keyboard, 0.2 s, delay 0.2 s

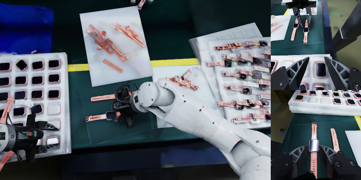R -29 814 151, -56 82 -10, -18 0 98, 31. L -237 758 54, 58 81 6, 11 0 -99, 44. Camera 851, 6 95 29, 100 -6 0

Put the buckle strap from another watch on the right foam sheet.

L> d29 f19 w19 k1 q3 l2 x1
